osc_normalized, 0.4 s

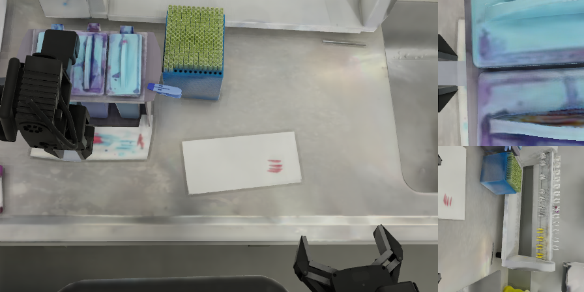R 262 -235 131, 96 12 -25, 13 -99 0, 107. L 404 169 49, 0 0 -100, -5 -100 0, 29. Camera 124 -4 850, 34 -8 -94, -2 -100 8

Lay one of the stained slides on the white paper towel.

[0.000, 0.000, 0.000, 0.000, 0.000, 0.000, -1.00, -0.174, -0.301, 0.052, -0.048, -0.004, 0.043, 0.66]
